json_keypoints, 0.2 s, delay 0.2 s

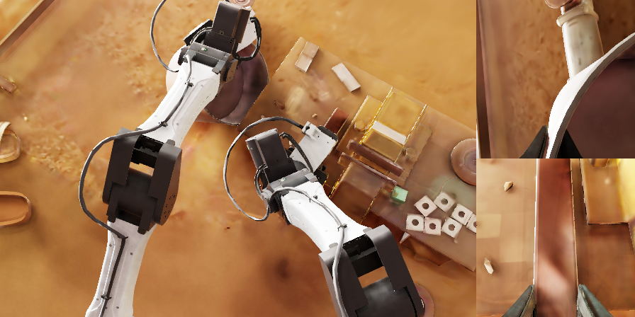R 415 -51 139, 61 -25 -75, -39 -92 0, 30. L 613 190 187, 62 29 -73, -41 -67 -62, 8. Camera 4 6 1226, 34 7 -94, 20 -98 0
{"right": {"points": [342.4, -20.8, 229.4, 425.0, -28.3, 139.1, 405.6, -74.2, 138.9]}, "left": {"points": [538.7, 154.6, 274.8, 607.1, 180.5, 178.7, 618.5, 199.2, 195.9]}}

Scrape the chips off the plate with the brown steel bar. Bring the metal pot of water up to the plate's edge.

{"right": {"points": [346.2, -8.7, 215.9, 427.0, -14.9, 124.1, 408.6, -59.6, 123.6]}, "left": {"points": [538.7, 154.6, 274.8, 608.7, 183.2, 181.1, 616.9, 196.6, 193.5]}}
